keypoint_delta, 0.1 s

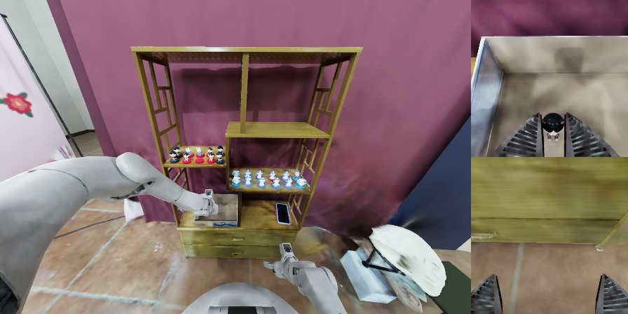R 230 854 394, -4 86 50, 100 4 2, 119. L -147 725 646, 1 79 61, 100 -1 -1, 27. Base. Camera 784, 0 45 89, 100 -1 0

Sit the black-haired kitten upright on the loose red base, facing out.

R500500500 L499491493496499499505499499 B500500500
